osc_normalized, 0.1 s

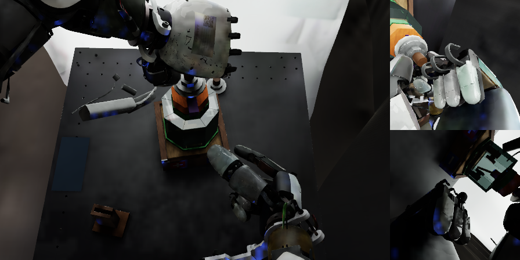R 420 -75 121, 92 28 26, -37 51 78, 69, tips 37 119 69, 41 24 77, 23 74 2, 36 73 -13, 47 71 -29. L 514 -12 213, -9 -1 -100, 15 -99 0, 23, tips 34 -96 76, 32 -45 78, 25 -73 17, 41 -70 5, 56 -67 -8. Camera 165 -14 701, 46 -1 -89, -2 -100 0

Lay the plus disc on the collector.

[0.000, 0.000, 0.000, 0.000, 0.000, 0.000, -0.53, 0.000, 0.000, 0.000, 0.000, 0.000, 0.000, 0.000, 0.000, 0.000, 0.000, 0.000, 0.000, 0.000, 0.000, 0.000, 0.000, -0.001, 0.021, 0.000, 0.000, 0.000, 0.39, 0.000, 0.000, 0.000, 0.000, 0.000, 0.000, 0.000, 0.000, 0.000, 0.000, 0.000, 0.000, 0.000, 0.000, 0.000]
